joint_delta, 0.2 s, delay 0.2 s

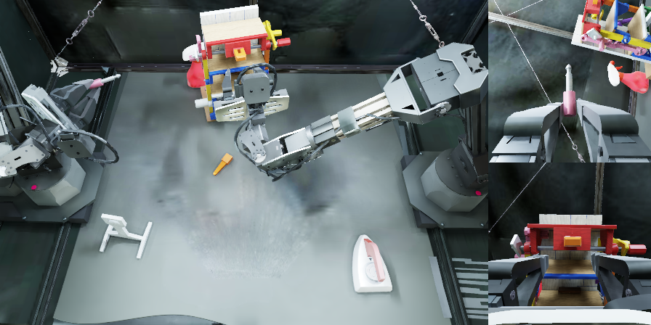R joints 6 28 5 -100 89 124, 164 23 248, 97 23 12, 23 -97 1, 48. L joints -71 -38 72 67 123 -54, 87 321 276, 85 -53 5, -8 -22 -97, 13. Camera -428 0 810, 54 2 -84, 2 -100 -1

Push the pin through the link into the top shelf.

R500492497499507501501 L905326501701141737487
